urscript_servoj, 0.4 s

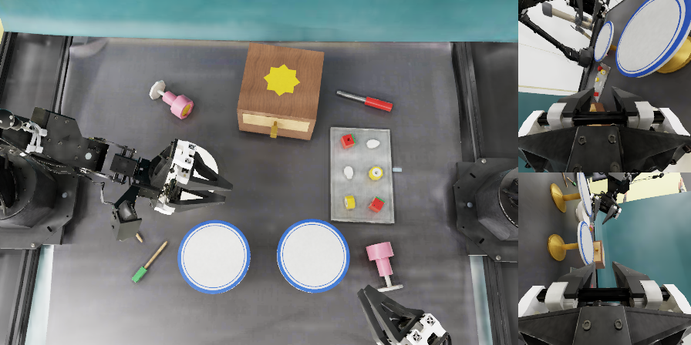R joints 62 25 29 106 -98 -118, -170 -164 143, 71 70 -4, 11 -5 99, 31. L joints 8 -4 61 30 -40 49, -9 73 121, -19 -92 -33, -34 38 -86, 33. Camera -173 1 787, 29 1 -96, 3 -100 -1
servoj([1.0867, 0.4378, 0.5023, 1.8491, -1.7184, -2.0615]) # right
rq_move(125) # right
servoj([0.1421, -0.0718, 1.0667, 0.5194, -0.7062, 0.8613]) # left
rq_move(117) # left

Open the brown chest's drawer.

servoj([1.0075, 0.2293, 0.6047, 1.8203, -1.6407, -2.0549]) # right
rq_move(121) # right
servoj([0.1309, -0.0882, 0.9929, 0.5133, -0.5586, 0.6897]) # left
rq_move(113) # left
